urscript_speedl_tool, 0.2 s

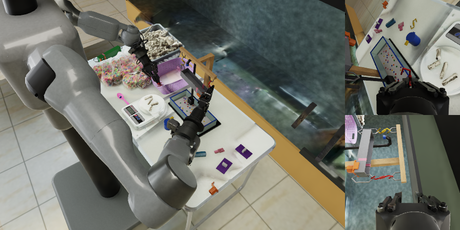R 157 682 688, 47 -6 88, 4 -100 -8, 33. L -74 911 969, 49 77 -41, -83 55 4, 7. Camera 1059, 0 77 63, 100 0 0

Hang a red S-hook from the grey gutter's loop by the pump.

speedl(in_tool([0.000, 0.000, 0.000, 0.00, 0.00, 0.00]), a=5) # right
rq_move(162) # right
speedl(in_tool([0.038, -0.176, 0.034, 0.44, 0.54, -0.89]), a=5) # left
rq_move(255) # left
